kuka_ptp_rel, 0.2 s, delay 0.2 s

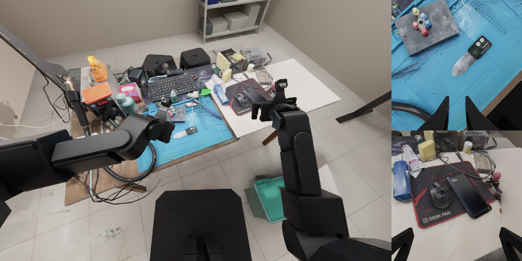R joints -1 10 -2 -110 -2 2 54, 555 -270 158, 84 -9 -54, 0 -99 16, 99. L joints 39 -40 -79 121 46 52 -61, 467 123 123, 43 -20 -88, -42 -91 0, 18. Torso joints 60. Base. Camera 217 23 565, 48 -2 -87, -3 -100 0

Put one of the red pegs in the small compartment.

L: GRIP(19.2)
SET_base({forward 9.6, left 3.3, turn_left -0.38})
